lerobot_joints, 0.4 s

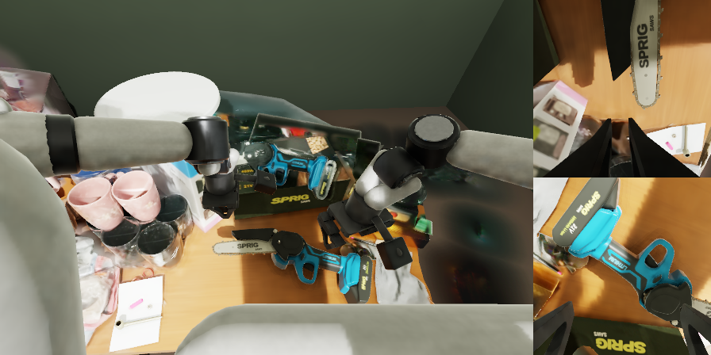R joints -43 58 -57 -124 -55 -59 -61, 352 -100 183, 1 10 -100, -40 91 8, 84. L joints -62 53 -78 -118 6 58 -52, 416 152 183, -1 0 -100, -100 -7 1, 14. Torso joints 640. Base. Camera 63 61 655, 70 0 -72, 0 -100 0
{"right_j1.pos": -42.8, "right_j2.pos": 58.3, "right_j3.pos": -56.9, "right_j4.pos": -123.7, "right_j5.pos": -55.1, "right_j6.pos": -58.7, "right_j7.pos": -61.4, "right_grip.pos": 94, "left_j1.pos": -62.4, "left_j2.pos": 52.5, "left_j3.pos": -77.9, "left_j4.pos": -118.2, "left_j5.pos": 6.2, "left_j6.pos": 58.2, "left_j7.pos": -52.4, "left_grip.pos": 15, "t1.pos": 640.0, "forward.pos": 0.0, "left.pos": 0.0, "turn_left.pos": 0.0}

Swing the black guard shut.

{"done": true}
